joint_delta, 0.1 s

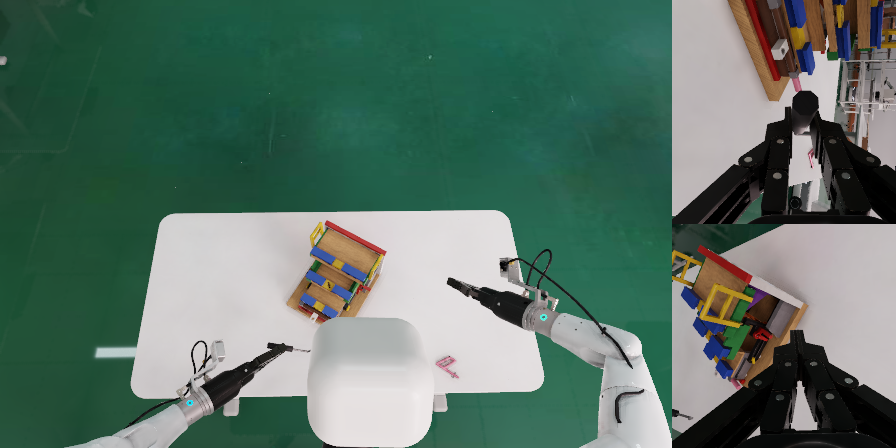R joints -88 25 103 48 -32 -60 51, 532 -298 243, 55 58 -60, 15 -77 -62, 0. L joints 134 -25 -91 -77 -42 45 3, 364 150 128, 63 -67 -39, 16 -38 91, 15. Camera 75 8 1393, 47 1 -88, 4 -100 1

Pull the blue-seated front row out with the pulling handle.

L499503512488472491436485
